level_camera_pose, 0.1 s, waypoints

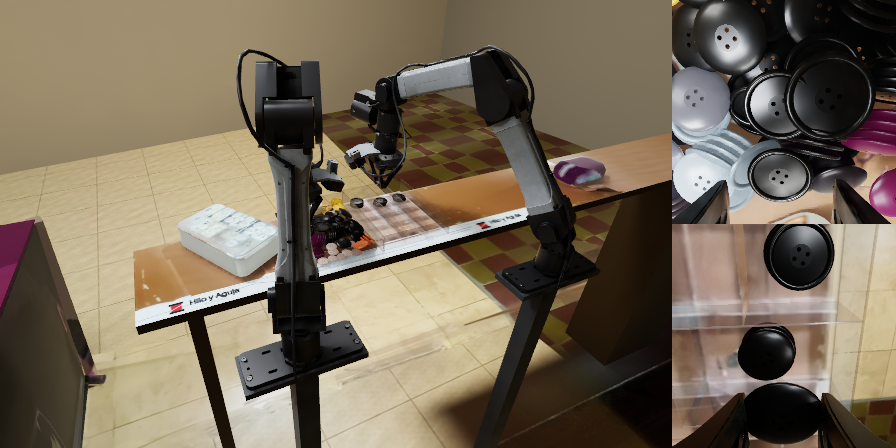R 117 502 978, -6 100 5, -38 -7 92, 35. L -79 514 829, 2 100 6, 46 5 -89, 49. Camera 578, 0 55 84, 100 0 0
R529626494494600505462493592035 L480629457502600506546505411049

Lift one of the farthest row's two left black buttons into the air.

R528627494494600505462494592028 L479630458499600504545504411050
